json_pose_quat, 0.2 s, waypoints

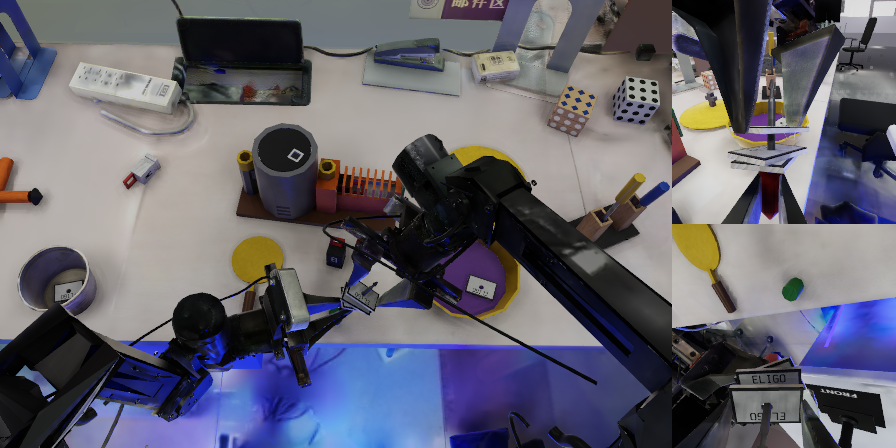R 260 -44 156, -15 52 -84, -40 -81 -43, 43. L 251 -13 120, 30 -95 -5, -96 -30 -1, 14. Camera -11 8 840, 47 -2 -88, -2 -100 1
{"right": {"position": [0.260, -0.044, 0.156], "rotation": [0.252, -0.942, 0.181, 0.127], "gripper": 0.043}, "left": {"position": [0.251, -0.013, 0.120], "rotation": [0.406, 0.582, -0.433, 0.556], "gripper": 0.014}}

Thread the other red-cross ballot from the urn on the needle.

{"right": {"position": [0.259, -0.042, 0.153], "rotation": [0.253, -0.942, 0.180, 0.128], "gripper": 0.037}, "left": {"gripper": 0.000}}
